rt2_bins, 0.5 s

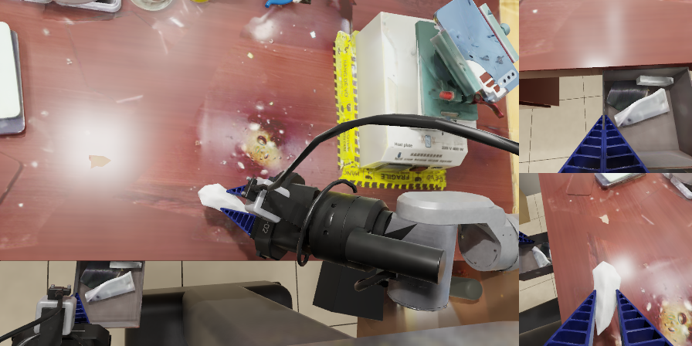R 202 59 88, 26 66 -71, 93 -36 0, 26. L 64 285 -26, 62 -6 -78, -9 -100 0, 2. Camera 154 199 710, 14 -29 -95, -4 -96 28

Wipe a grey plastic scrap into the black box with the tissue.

0 128 128 128 128 128 128 216 118 129 168 128 128 128 255
